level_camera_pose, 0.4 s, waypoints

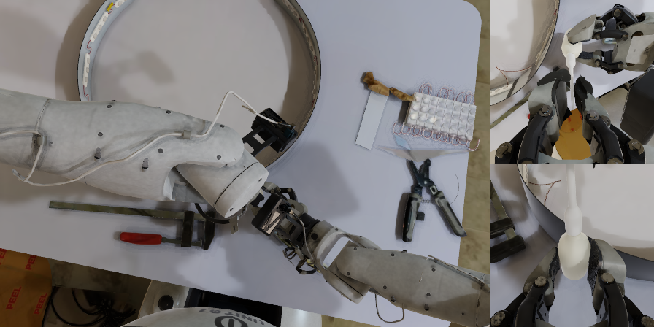R 19 813 90, -74 33 59, 60 -10 80, 32. L 1 715 89, 14 99 4, 72 -8 -69, 5. Camera 897, 0 98 18, 100 0 0
R505703272426533559560490580032 L500679272514599504572492431005

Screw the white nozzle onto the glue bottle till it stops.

R504701273425530559559490580000 L500680272513599504510503401000
